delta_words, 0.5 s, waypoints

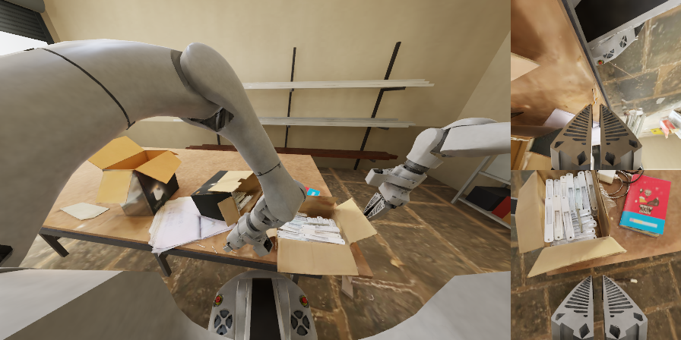R 472 444 451, -18 98 13, 34 -6 94, 21. L -116 537 380, -50 83 27, -47 0 -88, 16. Base. Camera 566, 0 45 89, 100 0 0

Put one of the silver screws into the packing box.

R right 0 tipaway 0 open 1 L left 5 down 10 away 1 tipaway 0 open 2 B500500500
